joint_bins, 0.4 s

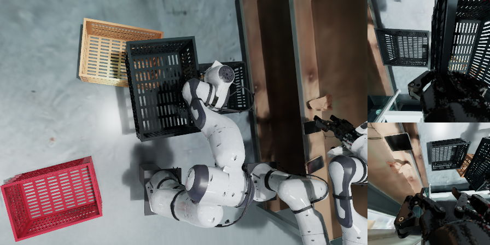R joints -5 -63 -6 -160 -2 126 -12, 350 -355 922, 48 0 -88, -2 100 -1, 88. L joints -12 12 -4 -130 0 142 -28, 513 148 631, -1 -1 -100, -16 99 -1, 15. Camera 366 614 1901, -3 -30 -95, -1 -95 30

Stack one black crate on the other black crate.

128 128 128 128 128 128 128 255 119 124 115 126 132 125 152 0
